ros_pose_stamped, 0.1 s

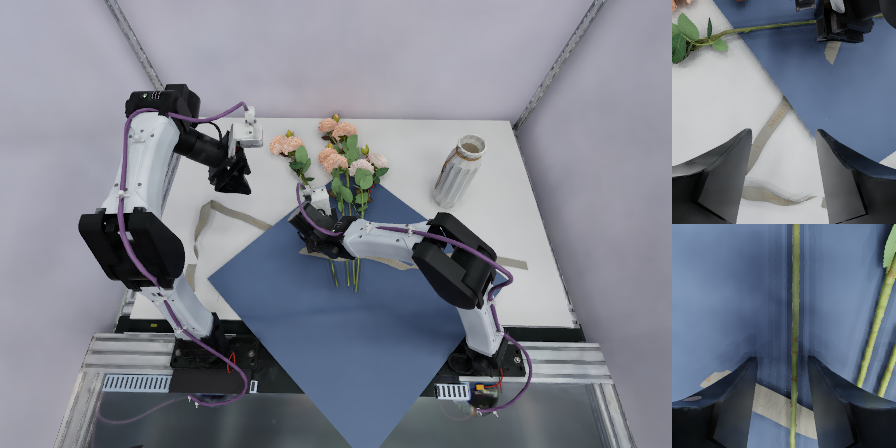R 302 74 21, 63 19 -75, 28 -96 -1, 41. L 340 232 228, 10 -70 -70, -99 -17 2, 51. Camera -114 15 842, 49 2 -87, 3 -100 -1
right_pose: {position: {x: 0.3019, y: 0.0738, z: 0.0213}, orientation: {x: -0.925, y: -0.133, z: -0.350, w: 0.055}}
right_gripper: {position: 0.0411}
left_pose: {position: {x: 0.3398, y: 0.2323, z: 0.2282}, orientation: {x: 0.708, y: -0.592, z: 0.288, w: 0.256}}
left_gripper: {position: 0.0508}

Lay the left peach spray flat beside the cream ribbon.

right_pose: {position: {x: 0.3002, y: 0.0719, z: 0.0187}, orientation: {x: -0.927, y: -0.136, z: -0.345, w: 0.051}}
right_gripper: {position: 0.0348}
left_pose: {position: {x: 0.3398, y: 0.2323, z: 0.2282}, orientation: {x: 0.707, y: -0.593, z: 0.287, w: 0.256}}
left_gripper: {position: 0.0501}
